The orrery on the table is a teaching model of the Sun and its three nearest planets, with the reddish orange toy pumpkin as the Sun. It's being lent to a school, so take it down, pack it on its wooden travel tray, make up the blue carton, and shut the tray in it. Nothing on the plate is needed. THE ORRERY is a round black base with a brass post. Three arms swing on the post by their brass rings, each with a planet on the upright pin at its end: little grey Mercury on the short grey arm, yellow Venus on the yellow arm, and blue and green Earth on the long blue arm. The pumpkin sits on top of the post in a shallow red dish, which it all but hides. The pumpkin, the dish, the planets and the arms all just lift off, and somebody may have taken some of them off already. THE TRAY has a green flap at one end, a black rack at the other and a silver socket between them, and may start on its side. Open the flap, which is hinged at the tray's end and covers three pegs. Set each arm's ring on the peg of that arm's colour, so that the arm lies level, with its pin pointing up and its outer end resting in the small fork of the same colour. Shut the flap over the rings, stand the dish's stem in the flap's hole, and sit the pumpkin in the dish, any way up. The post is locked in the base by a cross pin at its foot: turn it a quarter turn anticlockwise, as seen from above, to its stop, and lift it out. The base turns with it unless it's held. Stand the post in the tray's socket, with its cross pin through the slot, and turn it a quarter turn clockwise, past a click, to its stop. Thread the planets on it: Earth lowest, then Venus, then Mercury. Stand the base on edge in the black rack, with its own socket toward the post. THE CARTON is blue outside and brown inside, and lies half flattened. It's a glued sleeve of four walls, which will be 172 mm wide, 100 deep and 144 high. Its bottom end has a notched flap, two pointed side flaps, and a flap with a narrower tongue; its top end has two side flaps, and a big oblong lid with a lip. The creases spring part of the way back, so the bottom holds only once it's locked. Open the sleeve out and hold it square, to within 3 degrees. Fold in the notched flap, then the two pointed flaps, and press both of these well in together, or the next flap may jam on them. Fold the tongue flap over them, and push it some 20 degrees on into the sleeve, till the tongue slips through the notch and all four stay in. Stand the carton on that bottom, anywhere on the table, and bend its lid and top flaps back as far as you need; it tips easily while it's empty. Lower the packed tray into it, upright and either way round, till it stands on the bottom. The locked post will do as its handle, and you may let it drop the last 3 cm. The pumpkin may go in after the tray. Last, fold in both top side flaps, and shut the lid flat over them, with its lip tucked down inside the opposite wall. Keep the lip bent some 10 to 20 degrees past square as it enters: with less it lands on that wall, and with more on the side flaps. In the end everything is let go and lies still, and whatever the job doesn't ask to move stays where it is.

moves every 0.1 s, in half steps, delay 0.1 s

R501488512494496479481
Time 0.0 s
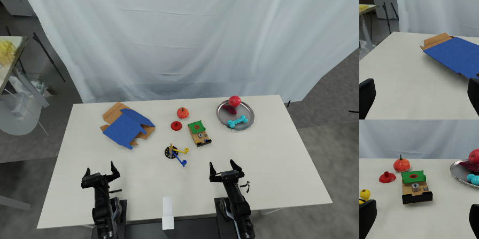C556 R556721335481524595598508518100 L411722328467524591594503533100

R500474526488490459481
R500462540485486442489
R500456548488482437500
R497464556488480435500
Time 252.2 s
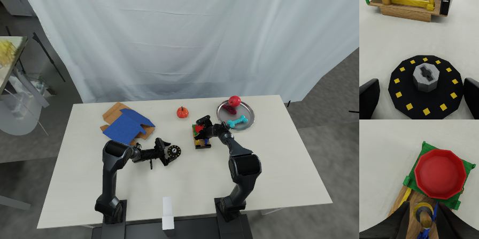C556 R541742386477588542588500548028 L497762366582546534539499408090

hold
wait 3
R505484492 L510498499
R509472485 L516498497
R509470485 L516500497
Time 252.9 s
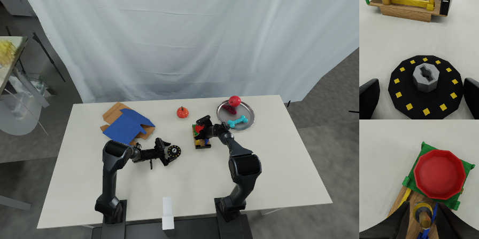C556 R541741386477587542588500548028 L497762366582546534539499408090

R512470483 L514500501
R514474483 L510500505
R513474485 L509500507
R513476487 L509500507
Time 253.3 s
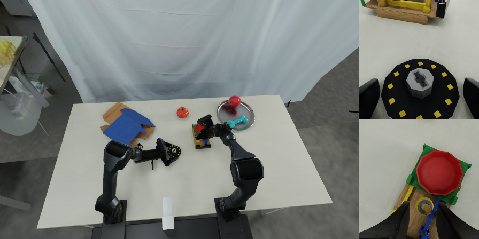C556 R541737384476587543588501548028 L499762366582546534539499408090

R511478487 L509500507
R511478489 L507502507
R511476491 L507502507
R513478491 L507502507
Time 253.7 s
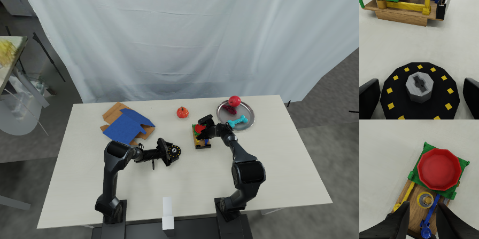C556 R542735382476588542588501548028 L500761366582545534538500408090

R511482495 L505502507
R508486499 L504504504
R508488501 L502504504500498502479
R508488501 L502504504500498502479
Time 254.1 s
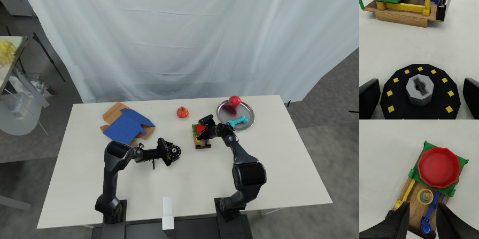C556 R542734381476588542588501548028 L500761366582545534538500408081

R508488501 L502504504500498502489
R506490503 L502504504500500502490
R504492502 L502504502500500502490
R502494502 L500504502500500500490
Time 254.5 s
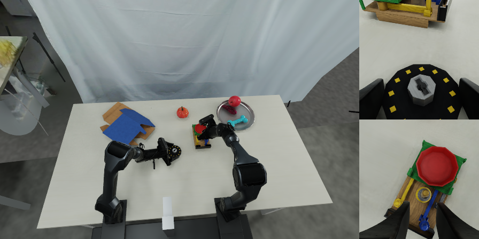C556 R543733381477588542588501548028 L501761367582545535539500408080

hold
hold
hold
hold
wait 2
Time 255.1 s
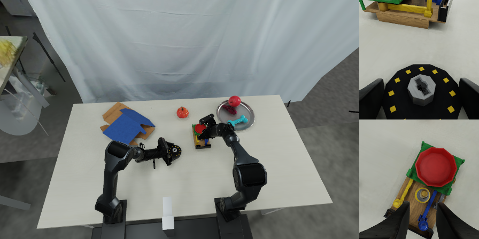C556 R543732381477588542588500548028 L501761367582545535539500408080

hold
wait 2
R481464488490508517500 L498476496
R464426475481516536500 L498450496
R451396463475522550500 L498418496496500496490
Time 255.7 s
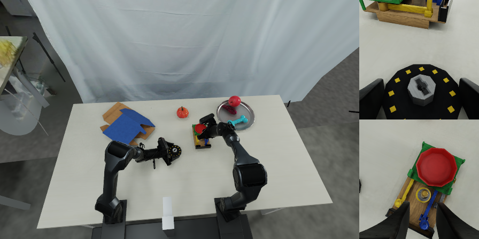C556 R542728380473588540589507545028 L500761367581547535540500408080

R442388459473524556500 L500386498497500488490
R440396456471524558500 L502360496494500473490
R440402456469522557500 L502350498491500465490
R442422457468522559500 L500344498490498461490
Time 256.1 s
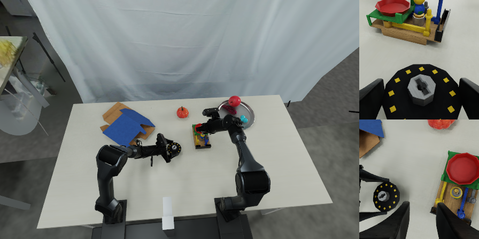C556 R533710374453582533587539529028 L500746366584544534541492409080

R442436457468522559500 L504336496492500459490
R442454459468524559500 L505330494492500457490
R442468459469522557500 L505330494492502457490
R442482459467522557500 L503342492494502459490
